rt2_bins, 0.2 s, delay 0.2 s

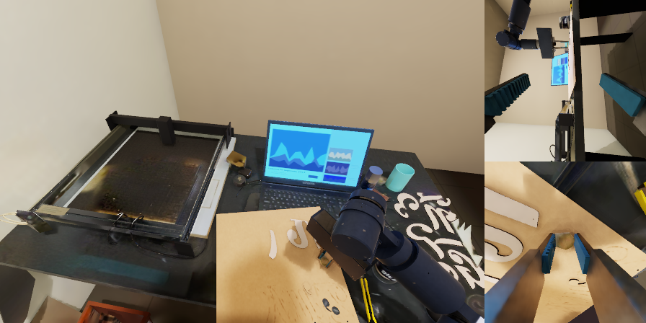R 460 -234 40, 12 -2 -99, -81 -58 -9, 24. L 218 89 12, 72 -68 10, 12 -2 -99, 92. Base. Camera 152 3 687, 75 1 -66, 1 -100 1

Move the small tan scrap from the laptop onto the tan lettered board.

0 128 128 128 128 128 128 195 128 128 128 128 128 128 1 128 128 128
